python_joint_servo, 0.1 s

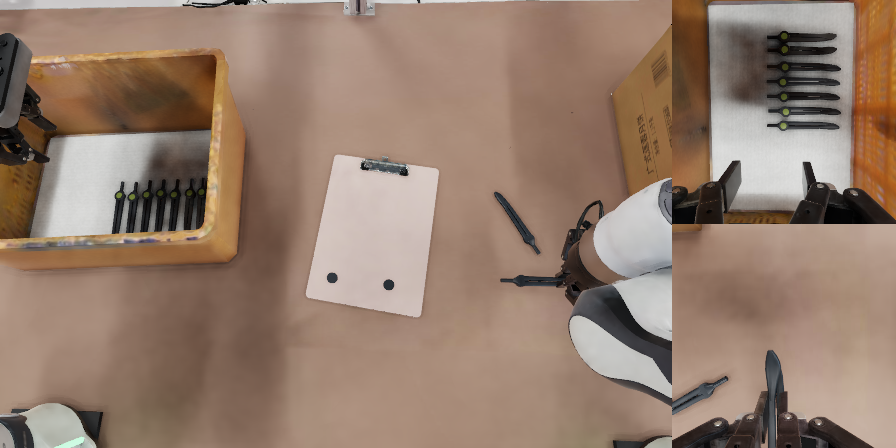R joints -16 -15 52 -163 18 152 109, 307 -357 94, 1 -6 -100, -100 0 -1, 12. L joints -4 -9 2 -137 -6 129 88, 478 503 234, 2 -9 -100, -100 -7 -1, 55. Camera 134 -24 853, 33 7 -94, 4 -100 -6
right.servo_j([-0.274, -0.265, 0.904, -2.852, 0.312, 2.648, 1.907])
right.gripper.move(0.012)
left.servo_j([-0.069, -0.152, 0.040, -2.391, -0.096, 2.259, 1.543])
left.gripper.move(0.055)

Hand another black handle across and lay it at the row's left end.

right.servo_j([-0.097, -0.398, 0.698, -2.723, 0.523, 2.411, 1.719])
right.gripper.move(0.000)
left.servo_j([-0.073, -0.226, 0.089, -2.255, -0.244, 2.020, 1.637])
left.gripper.move(0.056)
